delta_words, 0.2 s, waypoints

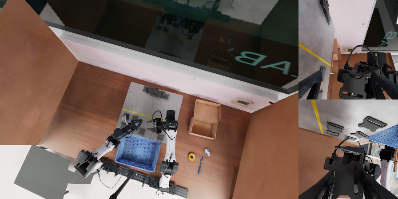R -20 1234 160, -84 53 9, 2 20 -98, 42. L -74 1244 188, 85 5 53, 5 -100 1, 70. Camera 1475, -1 96 27, 100 1 0

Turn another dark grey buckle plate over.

R right 10 down 15 away 11 tipaway 22 ccw 15 tipright 7 close 42 L left 2 down 6 near 9 tipnear 1 cw 1 open 1
